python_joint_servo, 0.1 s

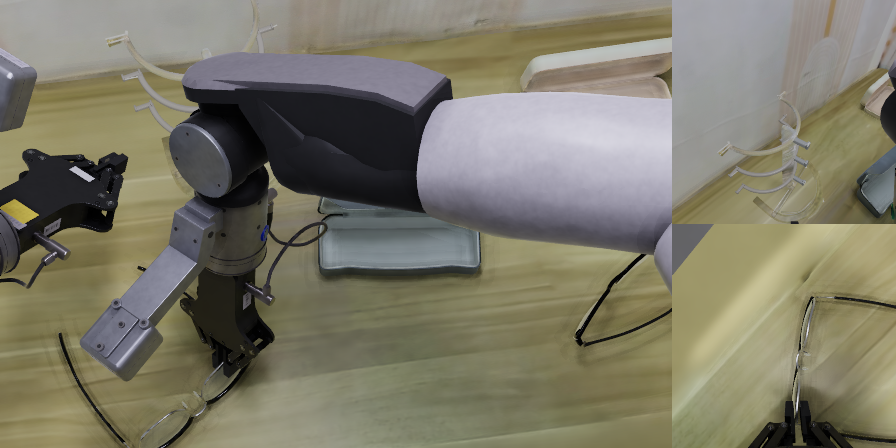R joints 78 -5 -114 -54 34 9 70, 329 109 43, -39 15 -91, 72 67 -20, 5. L joints -2 33 3 -113 -12 49 -42, 476 173 179, 61 -54 -58, -66 -75 -1, 0. Camera 110 41 850, 39 -6 -92, -16 -99 0
right.servo_j([1.369, -0.079, -1.989, -0.941, 0.599, 0.149, 1.223])
right.gripper.move(0.005)
left.servo_j([-0.040, 0.572, 0.045, -1.973, -0.202, 0.857, -0.724])
left.gripper.move(0.000)

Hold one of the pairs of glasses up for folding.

right.servo_j([1.376, -0.076, -1.986, -0.948, 0.601, 0.155, 1.226])
right.gripper.move(0.000)
